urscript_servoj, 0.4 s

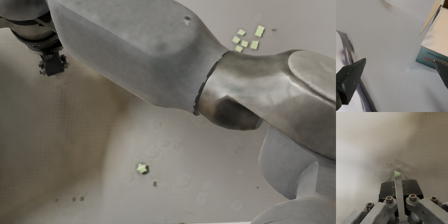R joints -18 75 -40 77 149 35 77, 397 52 26, -6 13 -99, -93 -36 1, 10. L joints 103 -46 -87 -86 -25 11 74, 289 580 254, 71 -39 -59, -47 -88 1, 88. Camera 146 -197 857, 21 8 -97, 3 -100 -8
servoj([-0.3058, 1.3145, -0.6964, 1.3504, 2.6041, 0.6144, 1.3482]) # right
rq_move(225) # right
servoj([1.7998, -0.7979, -1.5261, -1.4954, -0.4390, 0.1895, 1.2991]) # left
rq_move(0) # left

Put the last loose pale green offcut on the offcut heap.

servoj([-0.2963, 1.2876, -0.6959, 1.3785, 2.6066, 0.5985, 1.3539]) # right
rq_move(237) # right
